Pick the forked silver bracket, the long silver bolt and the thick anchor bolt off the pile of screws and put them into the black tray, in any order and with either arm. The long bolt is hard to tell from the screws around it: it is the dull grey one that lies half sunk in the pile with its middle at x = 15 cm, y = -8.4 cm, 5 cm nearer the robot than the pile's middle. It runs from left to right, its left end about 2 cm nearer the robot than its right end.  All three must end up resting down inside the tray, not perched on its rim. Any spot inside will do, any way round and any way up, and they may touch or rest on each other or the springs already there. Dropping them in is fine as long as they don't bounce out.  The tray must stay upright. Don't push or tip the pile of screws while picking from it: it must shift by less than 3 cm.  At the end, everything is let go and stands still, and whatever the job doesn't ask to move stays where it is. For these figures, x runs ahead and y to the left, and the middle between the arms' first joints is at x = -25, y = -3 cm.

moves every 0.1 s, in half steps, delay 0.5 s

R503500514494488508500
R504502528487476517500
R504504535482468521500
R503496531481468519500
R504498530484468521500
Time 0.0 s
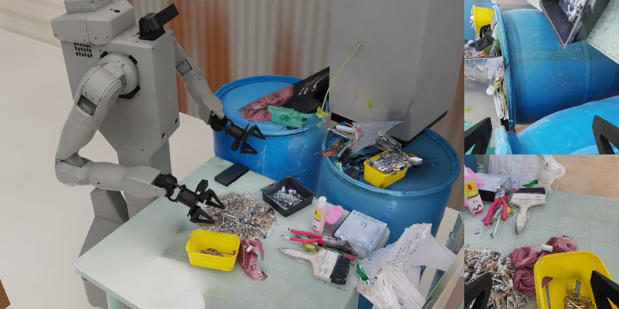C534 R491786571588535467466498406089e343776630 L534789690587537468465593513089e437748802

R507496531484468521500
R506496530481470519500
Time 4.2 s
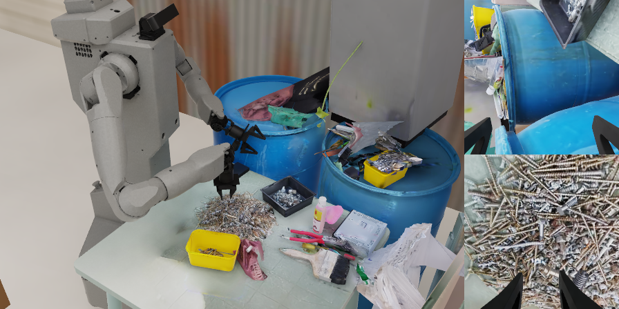C534 R496808621499600500599500510032e417753547 L534789690587537468465593513089e437748802

R499512504500502500494
R496514508502500499494e505494496
R496512508e507492495
R495512504
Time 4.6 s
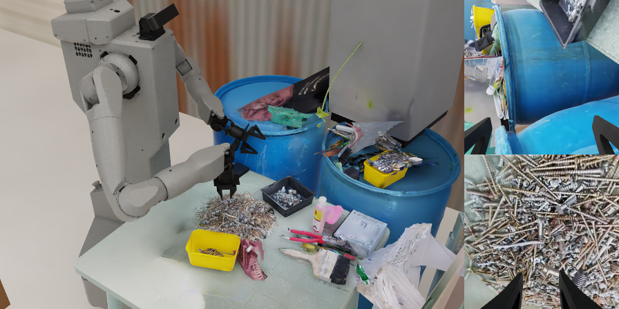C534 R497808621500600500600500509032e417753547 L534789690587537468465593513089e437748802

R504510499500502500500
R504508499
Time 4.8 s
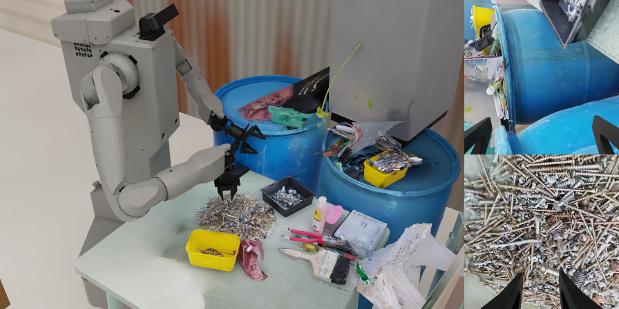C534 R497809620501600500600499509028e417753547 L534789690587537468465593513089e437748802

R499510504
R498512507
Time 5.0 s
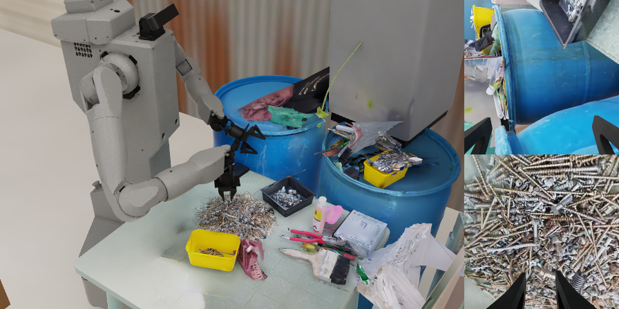C534 R495812623500600501599500510027e417753547 L534789690587537468465593513089e437748802

R498512505
R498514507
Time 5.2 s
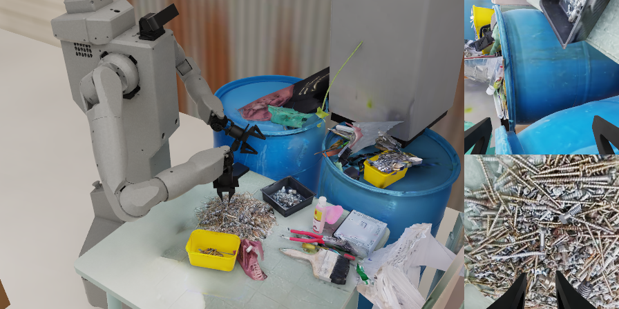C534 R496812622500600501600500509027e417753547 L534789690587537468465593513089e437748802

R496516508
R496514508
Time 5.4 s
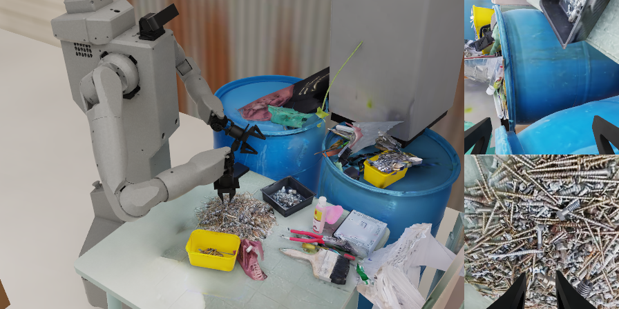C534 R496813621500600500600500509027e417753547 L534789690587537468465593513089e437748802

R496514508
R496516508500502500500e503502503
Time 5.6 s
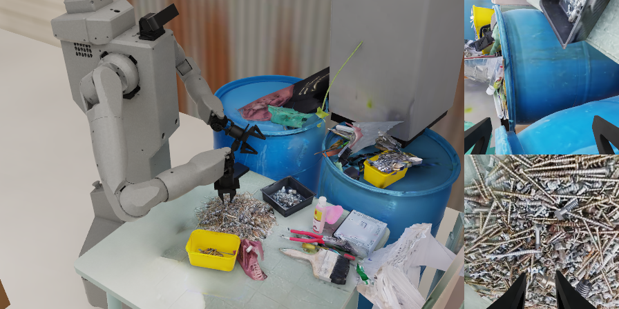C534 R497813621500600500600499508027e417753548 L534789690587537468465593513089e437748802

R498514507
R496512508
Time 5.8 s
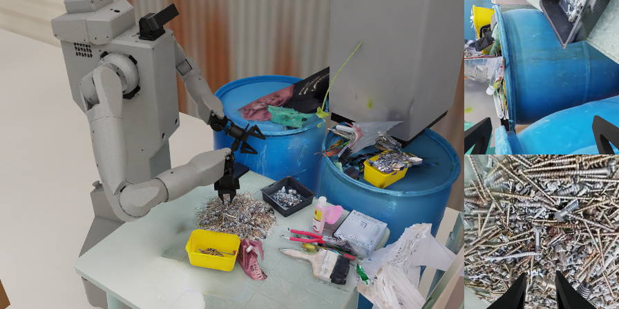C534 R497814621501600500600499508027e417754548 L534789690587537468465593513089e437748802

R500510506
R502508506
